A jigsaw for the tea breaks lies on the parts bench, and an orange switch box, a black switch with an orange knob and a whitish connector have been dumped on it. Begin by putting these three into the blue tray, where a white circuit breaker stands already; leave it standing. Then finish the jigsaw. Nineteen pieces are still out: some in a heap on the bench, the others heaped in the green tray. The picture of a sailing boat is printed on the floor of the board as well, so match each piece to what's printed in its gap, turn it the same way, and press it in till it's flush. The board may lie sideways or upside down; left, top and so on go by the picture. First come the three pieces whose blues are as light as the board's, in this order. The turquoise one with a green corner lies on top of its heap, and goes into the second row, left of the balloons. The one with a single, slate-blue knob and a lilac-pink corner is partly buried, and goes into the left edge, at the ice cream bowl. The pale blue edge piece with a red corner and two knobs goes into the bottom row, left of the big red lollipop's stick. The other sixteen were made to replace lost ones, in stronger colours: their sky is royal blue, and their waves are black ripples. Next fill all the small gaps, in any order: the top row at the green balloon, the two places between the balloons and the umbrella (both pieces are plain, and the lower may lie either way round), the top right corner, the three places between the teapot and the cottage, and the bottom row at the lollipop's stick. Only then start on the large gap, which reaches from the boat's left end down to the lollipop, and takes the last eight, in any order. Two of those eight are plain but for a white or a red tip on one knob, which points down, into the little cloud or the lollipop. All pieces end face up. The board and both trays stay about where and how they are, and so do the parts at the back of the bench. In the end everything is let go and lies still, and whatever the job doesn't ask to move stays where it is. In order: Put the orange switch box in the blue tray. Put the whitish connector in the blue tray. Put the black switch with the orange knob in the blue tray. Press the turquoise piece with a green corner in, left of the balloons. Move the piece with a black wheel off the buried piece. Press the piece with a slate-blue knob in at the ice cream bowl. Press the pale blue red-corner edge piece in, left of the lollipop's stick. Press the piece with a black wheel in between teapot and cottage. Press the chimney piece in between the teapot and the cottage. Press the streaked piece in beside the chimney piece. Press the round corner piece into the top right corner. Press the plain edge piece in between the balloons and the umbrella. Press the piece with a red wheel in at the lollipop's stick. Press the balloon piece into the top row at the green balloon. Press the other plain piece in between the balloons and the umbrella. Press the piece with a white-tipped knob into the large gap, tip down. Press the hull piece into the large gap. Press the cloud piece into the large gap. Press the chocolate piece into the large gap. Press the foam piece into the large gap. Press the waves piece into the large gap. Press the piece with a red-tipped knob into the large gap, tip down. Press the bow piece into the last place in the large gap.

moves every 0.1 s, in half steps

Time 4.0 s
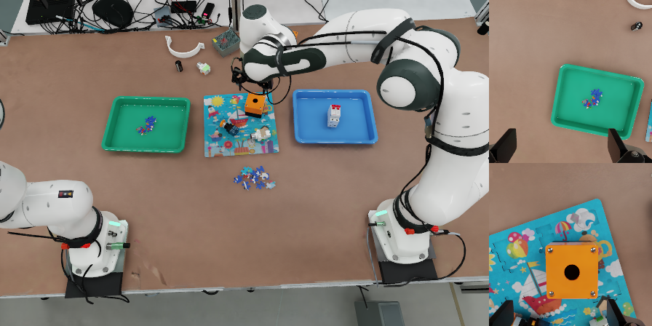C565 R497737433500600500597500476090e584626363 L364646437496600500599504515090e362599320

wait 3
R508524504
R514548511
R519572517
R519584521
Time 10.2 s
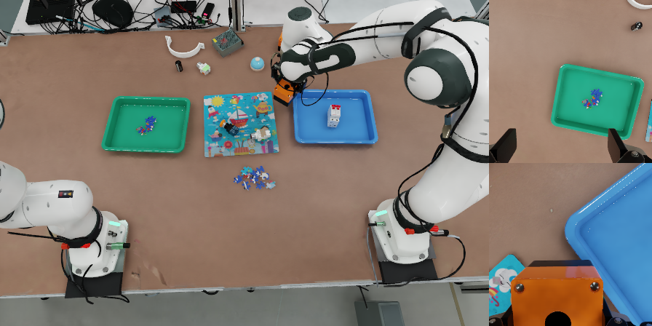C565 R534741439502600501578499437073e598614357 L364646437496600500599504515090e362599320

R664428469498564504490
R664430467498566506490
R662436467498566506490
R658442469498566506490
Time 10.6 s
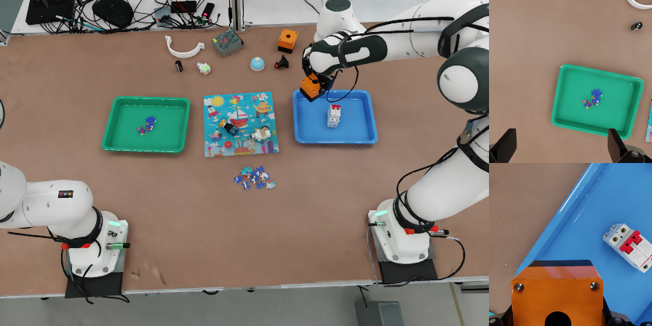C565 R561734439503600501554499416073e608606348 L364646437496600500599504515090e362599320

R649452470498564506490
R639460472498562506490
R625470475498558506490
R613478477498554508490
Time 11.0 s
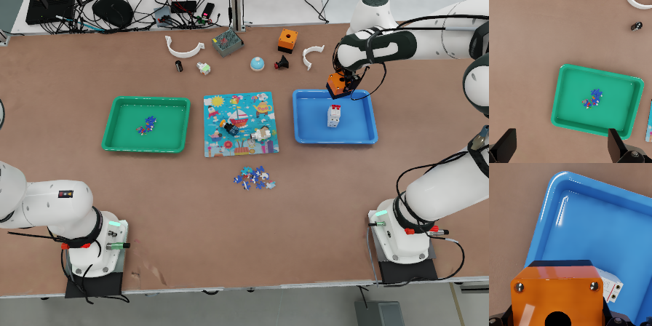C565 R584730437503600500526500404073e615602340 L364646437496600500599504515090e362599320

R595490480500546508490
R583500482500542508490
R563512483500534506490
R549522484500530506490
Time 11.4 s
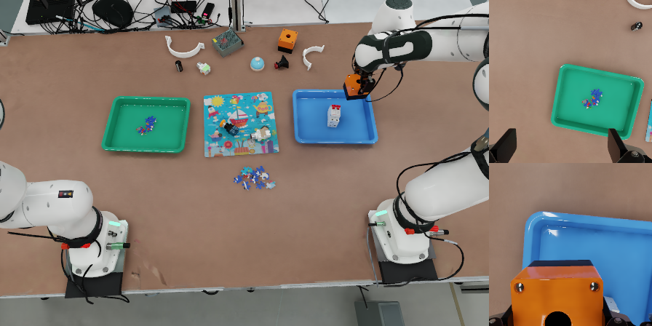C565 R599733436503600500507500400073e619601338 L364646437496600500599504515090e362599320

R531532487500522506490
R518542491498518506490
R506554494498514506490
R500562500498510506490
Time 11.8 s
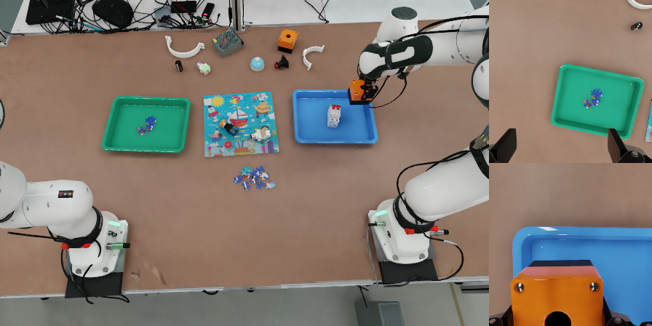C565 R604740434502600501500501400073e619602340 L364646437496600500599504515090e362599320

R494568502498508504490
R494568504498506504490
R492562504498506504490
R492558504498506504490
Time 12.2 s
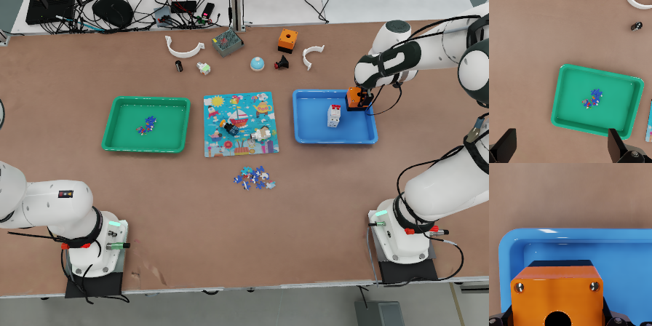C565 R604750434502600501499501400073e617604348 L364646437496600500599504515090e362599320

R490546504498504504490
R490538504498504504490
R488526503498504506490
R488516503498504506490
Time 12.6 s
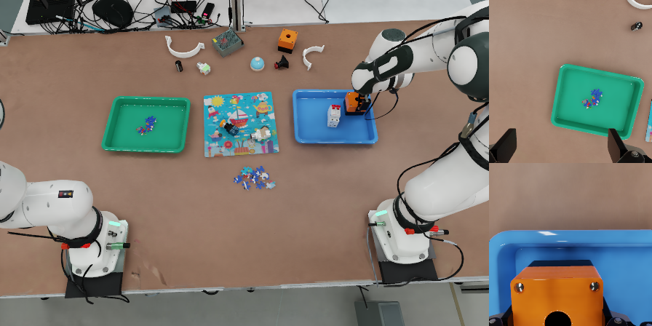C565 R605757434502600501498501400073e615607353 L364646437496600500599504515090e362599320

R486512503498502506490
R486510505
R486508505
R488510505
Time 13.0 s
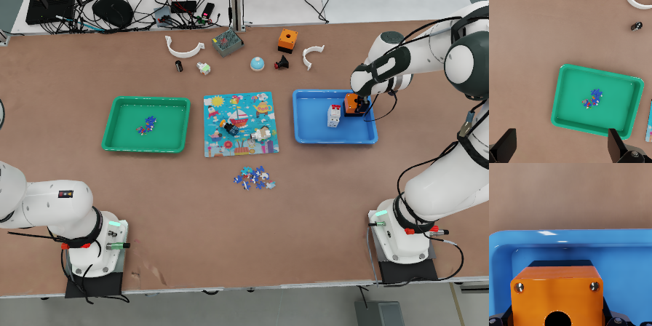C565 R605759434502600501498501400073e615608354 L364646437496600500599504515090e362599320

R488508505
R488508505
R488504505
R488502505
R488502505
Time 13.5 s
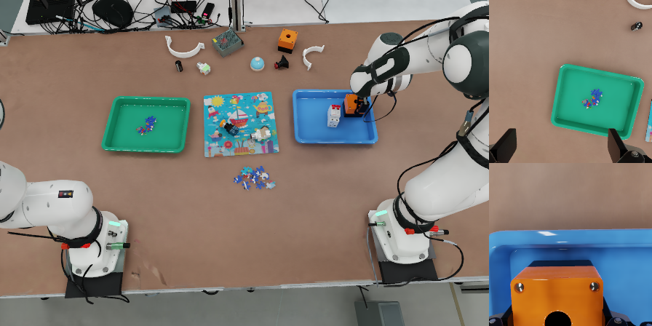C565 R604760434502600501498501400073e615608355 L364646437496600500599504515090e362599320

R488502505
R490502506
R494502506
R498500504
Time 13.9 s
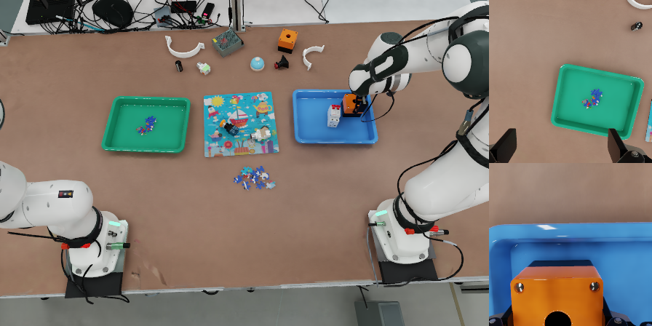C565 R603761435500600501498501400073e615608355 L364646437496600500599504515090e362599320

hold
hold
hold
hold
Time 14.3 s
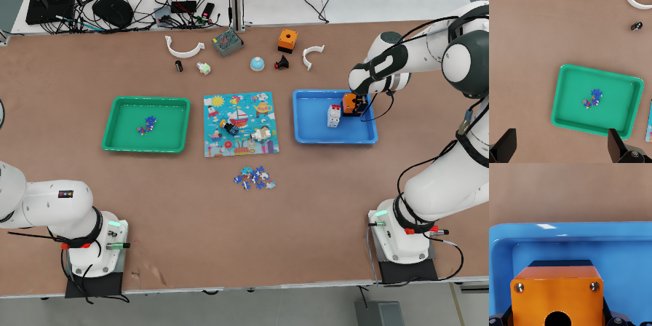C565 R603761435500600500498500400073e615609356 L364646437496600500599504515090e362599320

hold
hold
hold
R500500498498500500515
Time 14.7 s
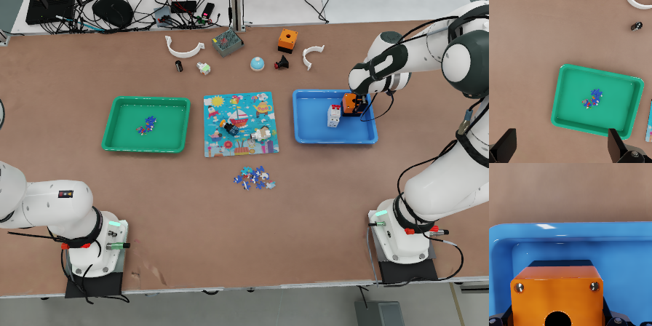C565 R603761435500600500498500400073e615609356 L364646437496600500599504515090e362599320

R500500498500500500515
R500498498500500500515
R500496500500500500507
R500488500
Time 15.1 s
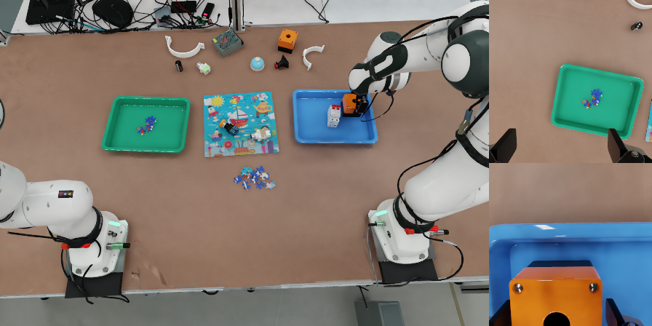C565 R603761434500600499498499400088e615609356 L364646437496600500599504515090e362599320

R500480502
R500466502
R500452500
R500436498
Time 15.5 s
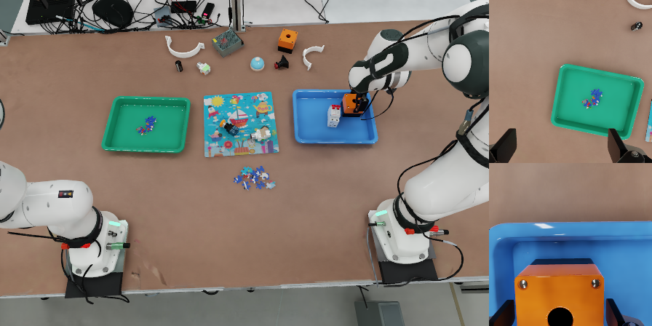C565 R603759435500600499498499400088e615608355 L364646437496600500599504515090e362599320

R502424496
R502416494
R502416494
R494422490
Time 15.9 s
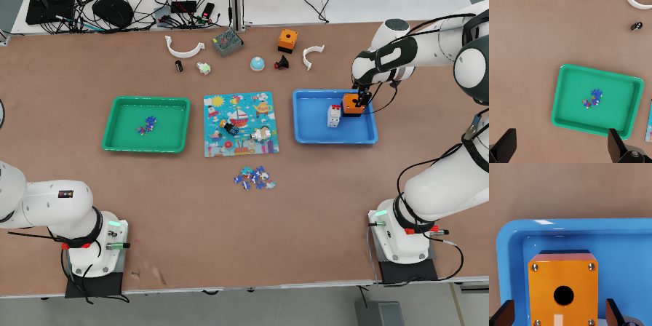C565 R602749435498600499498499400088e617605349 L364646437496600500599504515090e362599320

R487430487
R467442481
R449452474502498496500
R421464465502496494500
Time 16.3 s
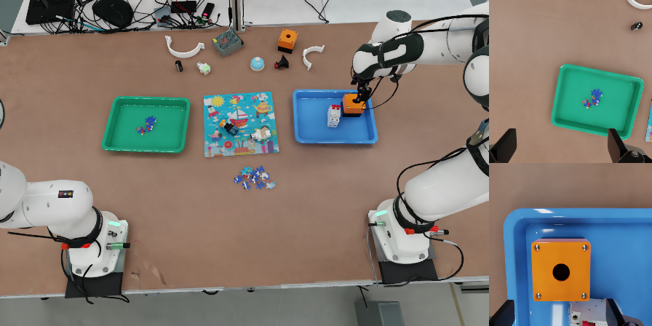C565 R596742434497600498500498400088e617603343 L364646437496600500599504515090e362599320

R404472458504496494500
R384480451504496494476
R372488444504494494476
R361496438504494492477
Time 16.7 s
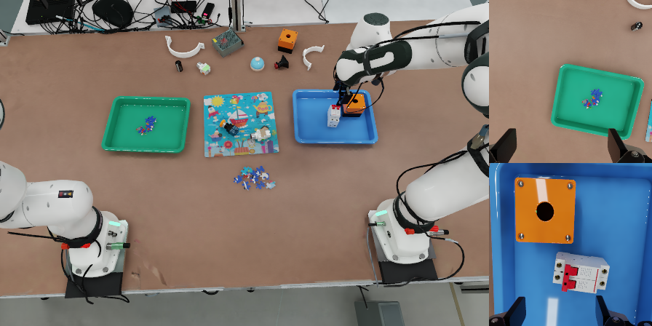C565 R577741428497600498504498400068e614602341 L364646437496600500599504515090e362599320

R353502438504492492493
R345508439504492492500
R336516445504492492500
R334524453504492494500
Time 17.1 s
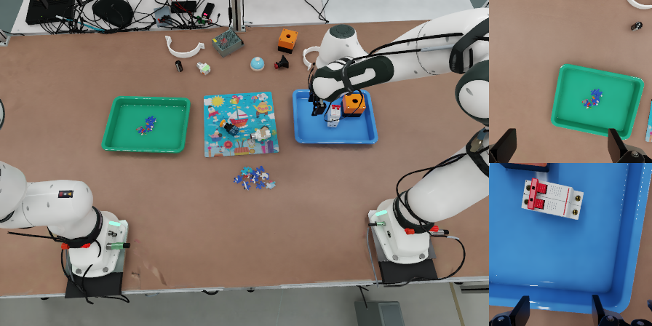C565 R555741417497600498509498400064e609602339 L364646437496600500599504515090e362599320

R334530459504492494500
R341532465504492494500
R347530469506494494500
R363524476506494494500
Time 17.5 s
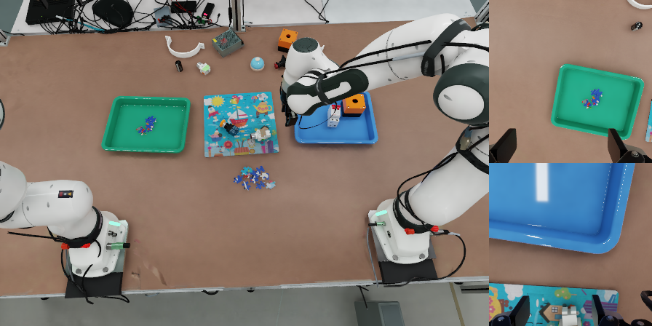C565 R526745407497600497515498401064e599607344 L364646437496600500599504515090e362599320

R375518479506496494500
R399512486506496494500
R414506492506498494500
R438502499506500492500
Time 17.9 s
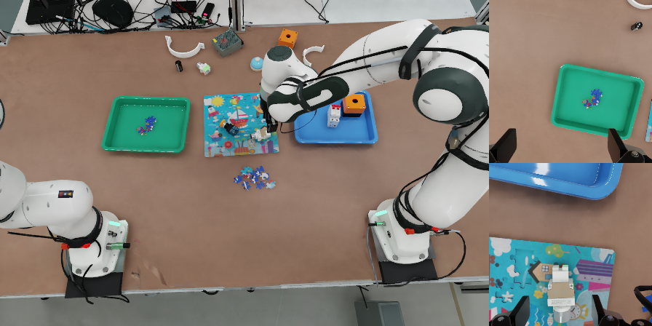C565 R510747402497600496519497402064e592611347 L364646437496600500599504515090e362599320

R456500504508500492500
R474498509508502494500
R486498509508502494500
R496498510508502494500
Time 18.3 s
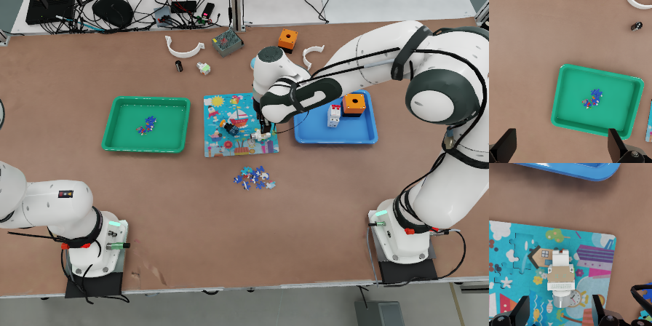C565 R506747402498600496520497402064e589613348 L364646437496600500599504515090e362599320

R500498510508502494500
R500498510508502494500
R500500510508502494500
R500500510508502494500
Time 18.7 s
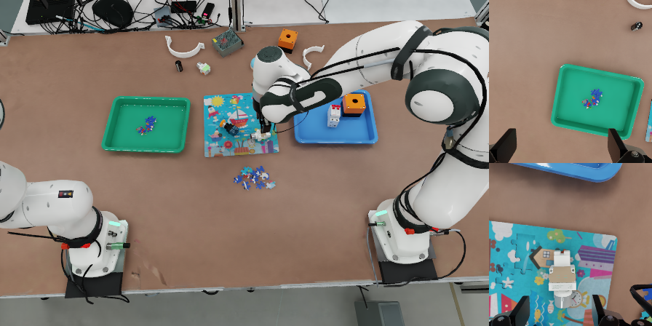C565 R506747402499600497520498402064e589613348 L364646437496600500599504515090e362599320

R498500508506504496500
R498500504504504498500
hold
R502500504
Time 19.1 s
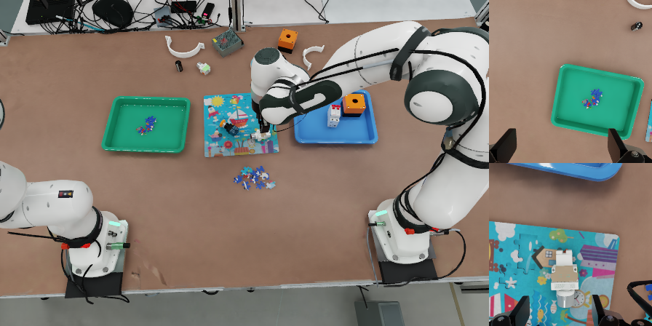C565 R505747402500600499518499402064e589613348 L364646437496600500599504515090e362599320

R504500504
R502500504
hold
hold
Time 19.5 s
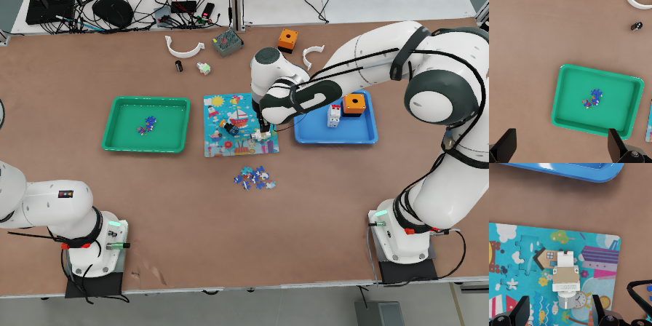C565 R505747403500600500518500402064e589613348 L364646437496600500599504515090e362599320

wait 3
R502522498
R502544496
R504564496
R502574496
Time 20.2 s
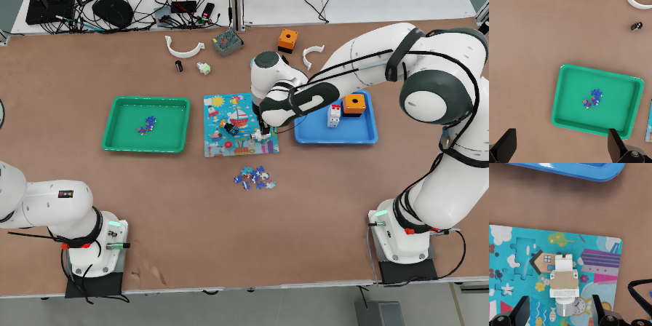C565 R506750403501600499518499402064e587615349 L364646437496600500599504515090e362599320

R502560496
R502550498
R500538498
R498526500
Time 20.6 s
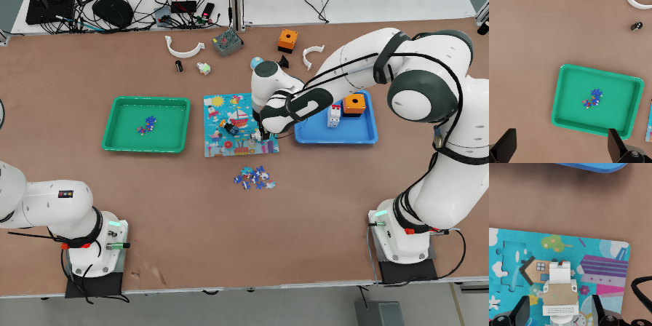C565 R506760402501600499518498402064e584619353 L364646437496600500599504515090e362599320

R498524500
R498522502
R498520502
R498520502
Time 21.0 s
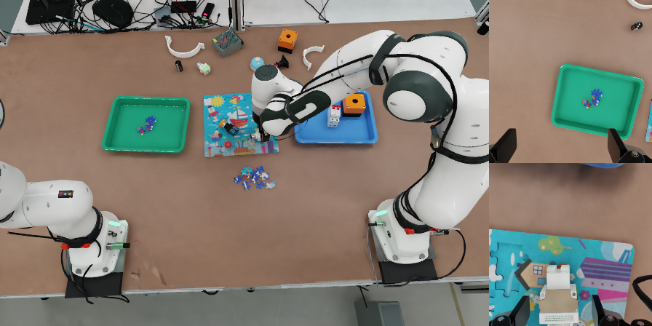C565 R507763402501600499518499402064e582620354 L364646437496600500599504515090e362599320

R498518502
R496516502
R496516502
R496512502
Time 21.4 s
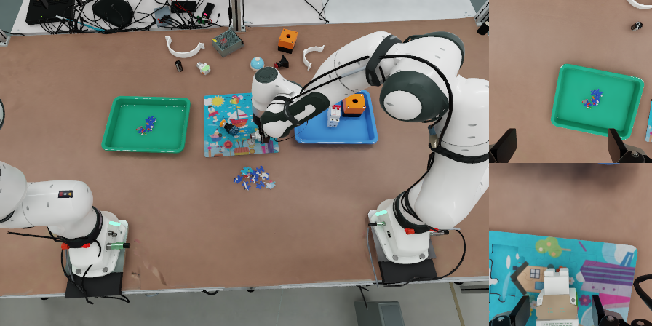C565 R507766402501600499519499402064e582621354 L364646437496600500599504515090e362599320

R496510504
R496506504
R496502504
R496500504502500502463
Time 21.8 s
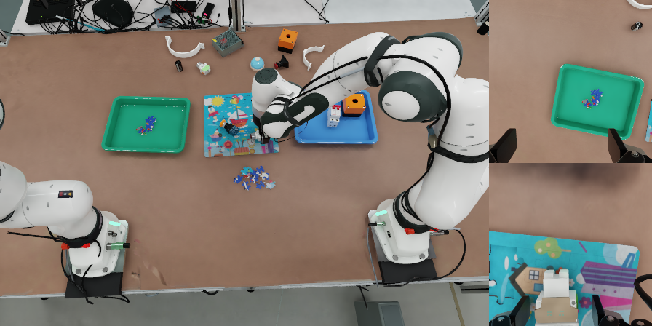C565 R507767402501600499519499402064e581622355 L364646437496600500599504515090e362599320

R496500504502500502463
R496500502502500502464
R498500500502500502481
R500502500502500500488
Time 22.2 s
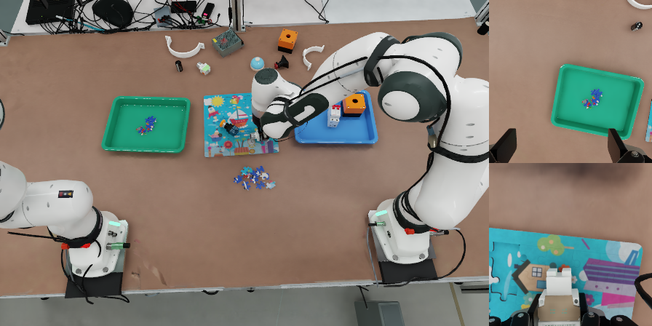C565 R506767402500600500519500402039e581622355 L364646437496600500599504515090e362599320

R502502498500500500488
R502502498500500500488
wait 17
R502496498
R502490498
R502480498
R502468498
R504454498
R506440500
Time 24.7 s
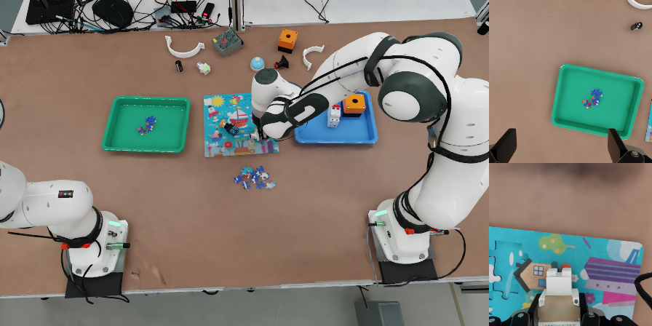C565 R505766403500600501519501402039e581621354 L364646437496600500599504515090e362599320

R516428503
R528424505498502498490
R548422512496504498490
R563424521496506498490
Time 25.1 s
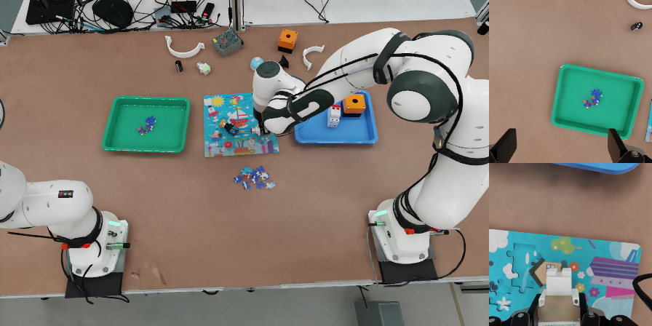C565 R507759405500600502517502402039e585618352 L364646437496600500599504515090e362599320

R583426530494508500490
R597428536494508500490
R612432543492508500490
R620434545492508502490
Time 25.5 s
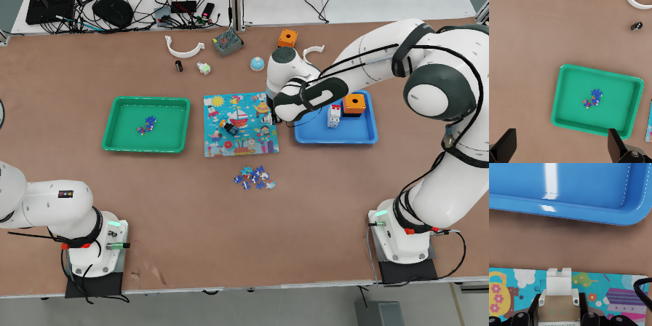C565 R519753413501600503512503401039e591613351 L364646437496600500599504515090e362599320

R626438550492510502490
R628440550494510502490
R626444548494510502490
R620448545492510504490
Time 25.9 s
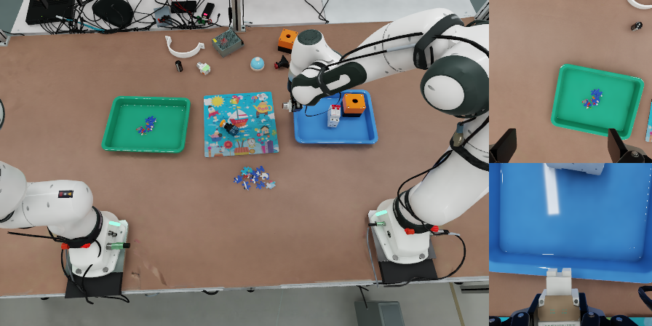C565 R540747425502600503505503400039e599609350 L364646437496600500599504515090e362599320

R608454539492508504490
R601458536492508504490
R583464528492506504490
R567468521492506506490
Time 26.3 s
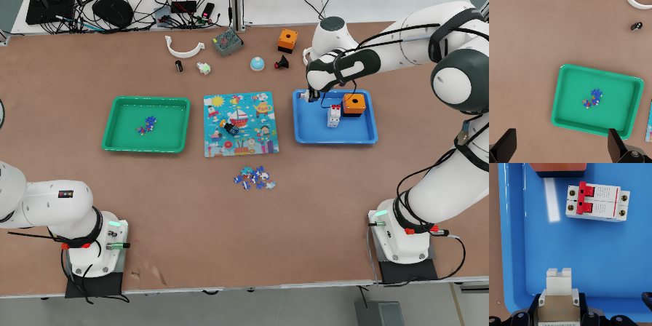C565 R556744434503600503499503400039e604608350 L364646437496600500599504515090e362599320

R548474510494502506490
R534480503494500506490
R516490495494500506490
R506500490494498506490
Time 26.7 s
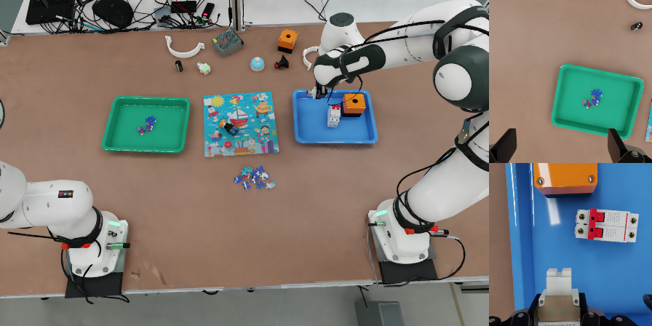C565 R563744437503600502496502400039e606608350 L364646437496600500599504515090e362599320

R499512488494498506490
R494524492494498506490
R492538496496498508490
R492546498496498508490
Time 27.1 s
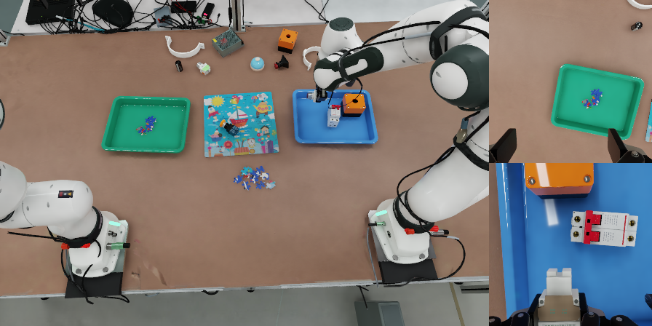C565 R563748436503600502496502400039e605608351 L364646437496600500599504515090e362599320

R492552500496498508490
R492552500496498506490
R492548502496498506490
R492544504496498506490
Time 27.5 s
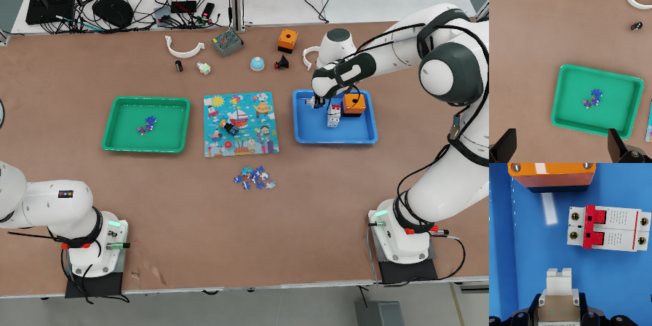C565 R563758435503600501496501400039e603612357 L364646437496600500599504515090e362599320

R492536504496498506490
R492528506498498506490
R490518508498498506490
R490510508498498506490
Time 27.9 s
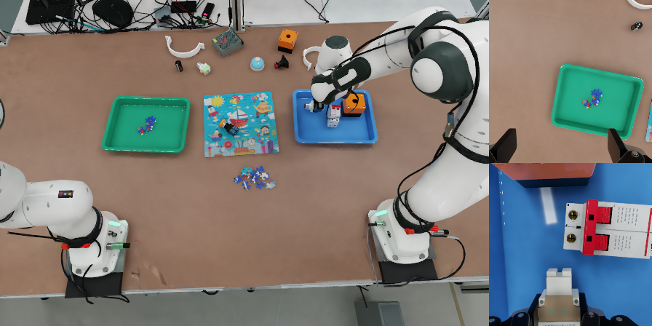C565 R564764435502600501496501400039e601615360 L364646437496600500599504515090e362599320

R492506508496498506490
R492504508496498504490
R490504510496498504490
R490504510498498506490
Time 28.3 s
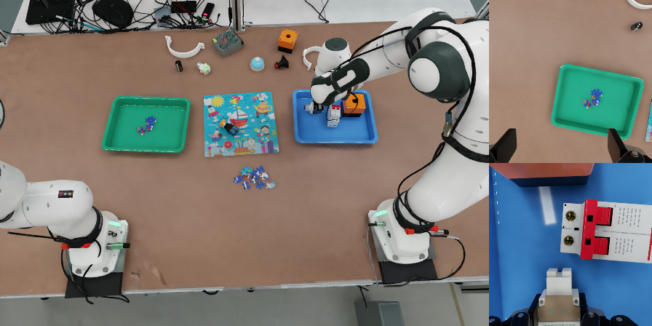C565 R564766434502600501496501400039e601616361 L364646437496600500599504515090e362599320

R487504511498498506490
R490504510498498506490
R490500510498498504490
R490498510498498504490
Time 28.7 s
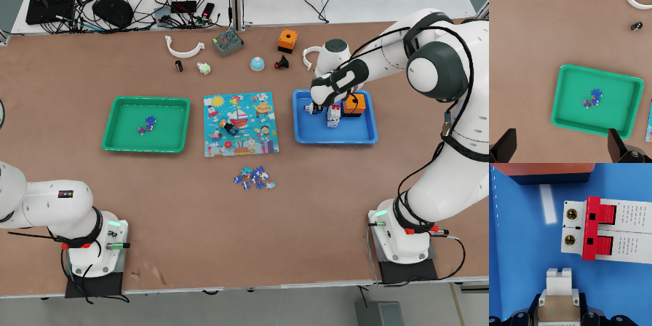C565 R564767435502600501496501400039e600616362 L364646437496600500599504515090e362599320

R490498510496498504490
R490498510496498504490
R490498510496498504490
R492498508
R494498504
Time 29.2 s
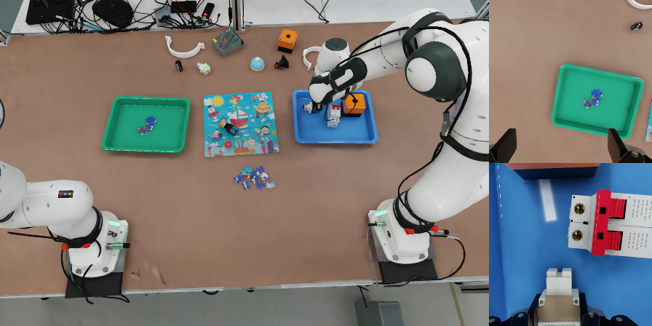C565 R563767436500600501497501400039e600617362 L364646437496600500599504515090e362599320

hold
hold
R500498496
R500498496
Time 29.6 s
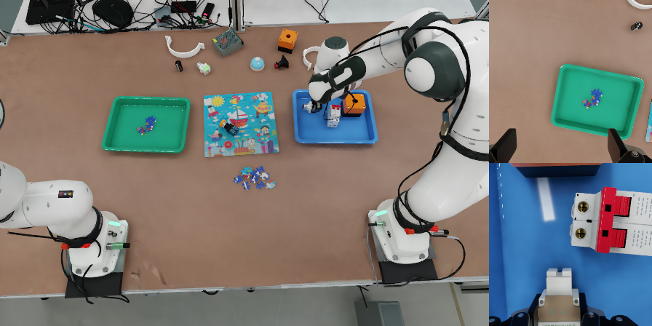C565 R562767436500600500497500400039e600617363 L364646437496600500599504515090e362599320

R500498496
R500498496
R500498496
R500498496
R500498496
R500498496
R500498496500500500516
R500498496500500500516
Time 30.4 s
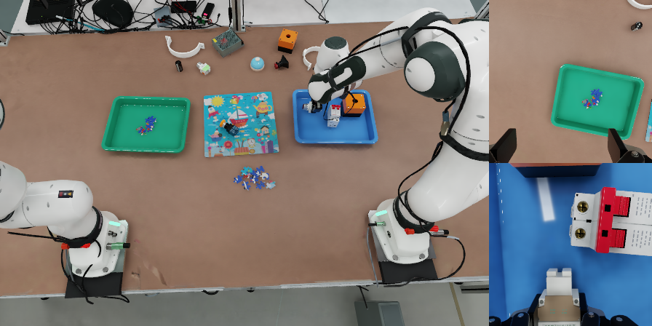C565 R562767436501600500497500400043e600617363 L364646437496600500599504515090e362599320

R500496498500500500516
R500494498500500502508
R502486500
R504478500
